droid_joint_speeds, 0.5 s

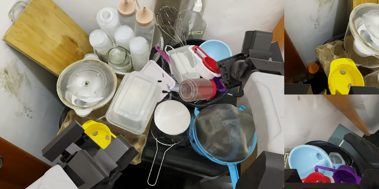R joints 4 134 120 -36 3 61, 592 -124 156, 64 1 -76, -64 -54 -55, 38. L joints -28 73 41 -47 -51 -89, 243 189 127, 47 63 -62, 86 -47 17, 18. Camera 125 -6 729, 48 15 -86, 28 -96 -1

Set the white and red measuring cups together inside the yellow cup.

[0.00, 0.00, 0.00, 0.00, -0.02, 0.00, 1.00, 0.00, 0.00, 0.00, 0.00, 0.00, 0.00, 0.75]
